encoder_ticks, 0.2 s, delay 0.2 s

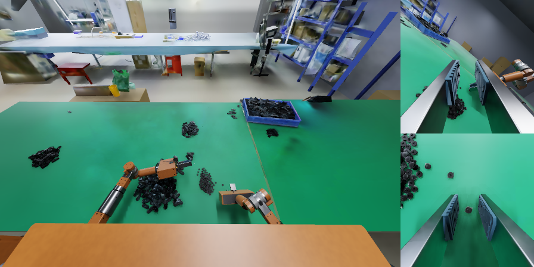R joints 99 -81 -121 -101 -2 78 29, 359 -177 32, 50 3 -86, 7 -100 1, 26. L joints -94 -91 101 -82 -93 66 57, 462 59 179, 24 -97 2, -77 -17 61, 20. Torso joints 244. Base. Camera 60 -1 835, 69 0 -72, 0 -100 0
3178,1121,669,904,2021,2930,2377,26,977,1012,3193,1113,992,2797,2693,20,244,0,0,2048

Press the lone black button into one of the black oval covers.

3178,1121,668,911,2023,2928,2377,17,977,1012,3193,1113,992,2797,2693,20,244,0,0,2048
